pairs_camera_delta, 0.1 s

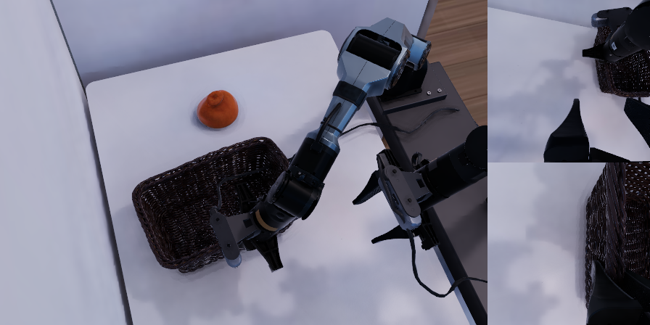R -3 140 1109, -36 42 83, -39 -88 27, 15. L 200 89 960, -64 49 59, -38 -87 31, 61. Camera 1112, 0 -50 -87

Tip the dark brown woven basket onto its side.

R: position x=-7 y=+0 z=+1 rotation rx=+0.5 ry=+1.2 rz=+3.4 grip=-15 | L: position x=+0 y=+0 z=+0 grip=-1
